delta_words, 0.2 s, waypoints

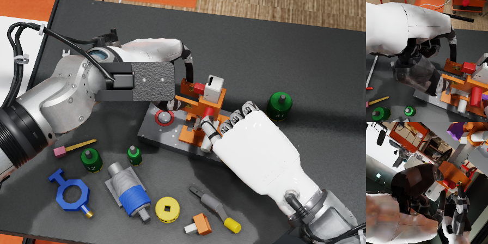R 51 603 263, -32 58 75, -70 -68 23, 24, tips 10 85 182, 0 124 182, -11 82 116, -28 85 117, -46 87 119. L 5 617 323, 49 85 -17, -29 -2 -96, 33, tips 6 -77 185, -4 -128 181, -16 -84 118, -33 -83 117, -51 -87 118. Camera 765, 0 91 41, 100 0 0

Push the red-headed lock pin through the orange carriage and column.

R left 4 up 8 near 7 ccw 1 tipleft 1 open 8t500500500i500499500 L right 0 close 33t500501500i500500500m500500500
